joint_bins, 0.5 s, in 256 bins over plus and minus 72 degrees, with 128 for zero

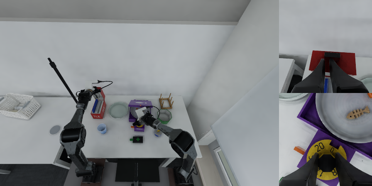R joints 43 106 -73 -8 38 21, 333 -18 93, 36 19 -91, 45 -89 -1, 26. L joints 6 104 -91 1 24 -1, 539 372 258, 82 16 -55, 15 -99 -6, 7. Camera -96 -5 934, 66 -1 -75, 1 -100 2

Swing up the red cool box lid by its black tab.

128 128 128 129 128 128 64 128 140 111 127 133 129 18
